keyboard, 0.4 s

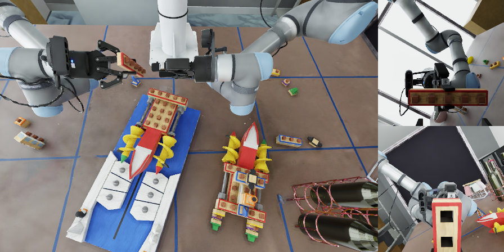R -151 400 375, 99 12 11, 4 50 -87, 32. L -79 400 363, -99 12 2, 11 86 50, 85. Camera 705, 4 91 42, 100 -5 0

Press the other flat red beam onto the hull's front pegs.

R> x32 L> a13 r1 w5
